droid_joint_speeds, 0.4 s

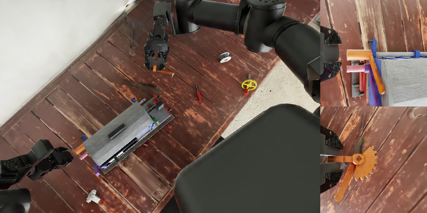R joints -54 -39 64 -51 -168 33 -72, 464 -241 130, -15 32 -94, -80 -60 -8, 12. L joints -49 42 -62 -59 -1 -6 -70, 477 261 117, -7 -41 -91, -99 17 0, 0. Camera 180 48 953, 18 -20 -96, -75 -66 0

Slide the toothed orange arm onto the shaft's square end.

[0.20, 0.14, -0.40, 0.06, -0.35, -0.40, -0.33, 1.00, 0.00, 0.00, 0.00, 0.00, 0.00, 0.00, 0.00, 1.00]
